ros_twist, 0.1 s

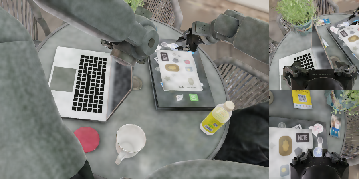R 763 -99 81, 44 29 -85, 87 9 49, 27. L 541 138 215, 59 -1 -81, -22 -96 -15, 100. Camera -48 194 857, 57 -13 -81, 7 -97 21

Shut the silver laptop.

right_twist: {linear: {x: -0.143, y: 0.157, z: -0.025}, angular: {x: 0.46, y: 0.24, z: -0.43}}
right_gripper: {position: 0.022}
left_twist: {linear: {x: 0.006, y: 0.123, z: 0.040}, angular: {x: 0.00, y: 0.00, z: 0.00}}
left_gripper: {position: 0.102}
